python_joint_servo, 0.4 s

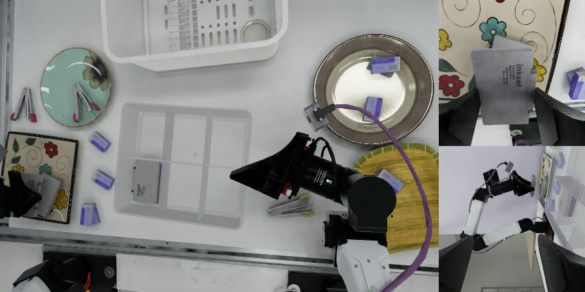R joints 0 85 23 62 -68 91, 268 -133 190, 36 93 0, -1 1 -100, 79. L joints 26 68 49 -56 9 32, 195 393 87, 29 -4 -95, -12 -99 0, 61. Camera 298 -197 707, 2 20 -98, 1 -98 -20
right.servo_j([0.002, 1.484, 0.402, 1.080, -1.179, 1.585])
right.gripper.move(0.079)
left.servo_j([0.447, 1.191, 0.858, -0.979, 0.163, 0.553])
left.gripper.move(0.061)

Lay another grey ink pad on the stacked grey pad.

left.servo_j([-0.021, 1.085, 0.918, -1.079, 0.033, 0.069])
left.gripper.move(0.047)
